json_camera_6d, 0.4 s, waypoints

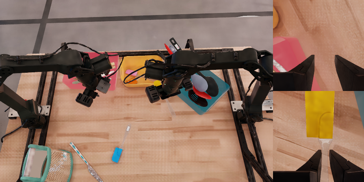R 121 22 848, -7 44 90, 93 -31 22, 8. L -159 2 877, 18 39 90, -43 86 -29, 25. Camera 902, -2 -44 -90
{"right": {"position": [0.121, 0.022, 0.848], "rotation": [-0.368, -0.847, 0.383, 0.927, -0.305, 0.216], "gripper": 0.008}, "left": {"position": [-0.159, 0.002, 0.877], "rotation": [0.886, 0.333, -0.322, -0.427, 0.857, -0.289], "gripper": 0.025}}

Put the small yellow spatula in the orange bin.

{"right": {"position": [0.126, -0.063, 0.885], "rotation": [-0.729, -0.659, 0.185, 0.671, -0.635, 0.383], "gripper": 0.001}, "left": {"position": [-0.182, 0.110, 0.824], "rotation": [0.825, 0.521, -0.218, -0.563, 0.787, -0.252], "gripper": 0.032}}
